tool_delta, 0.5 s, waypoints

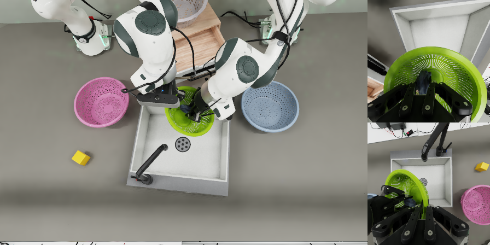R -81 724 327, 2 99 -13, -99 3 11, 11. L -6 789 331, -43 90 5, -17 -2 -98, 31. Camera 1026, -3 94 34, 100 4 0

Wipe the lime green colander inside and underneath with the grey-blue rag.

R498502505499499500489 L496515469489495501469
